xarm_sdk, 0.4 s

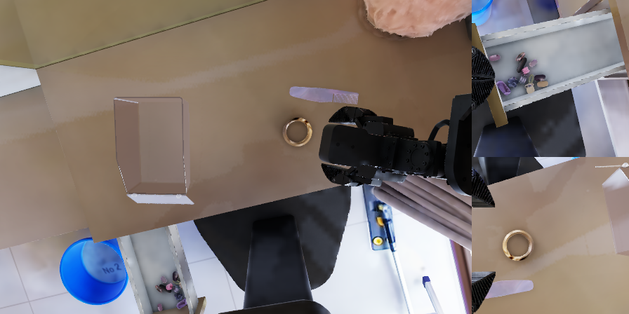R 189 -157 140, 6 40 -92, 93 -35 -9, 71. L -187 266 47, 37 -10 -92, -26 -97 0, 0. Camera 294 -64 855, -13 10 -99, -21 -98 -8
right.set_servo_cartesian([189.1, -157.2, 139.8, -174.5, -23.1, 67.2])
right.set_gripper_position(577)
left.set_servo_cartesian([-187.0, 266.3, 46.6, -179.8, -22.7, -14.9])
left.set_gripper_position(0)

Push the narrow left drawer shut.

right.set_servo_cartesian([189.2, -157.1, 139.9, -174.4, -23.1, 67.2])
right.set_gripper_position(579)
left.set_servo_cartesian([-208.7, 266.0, 25.2, -179.6, -18.5, -15.0])
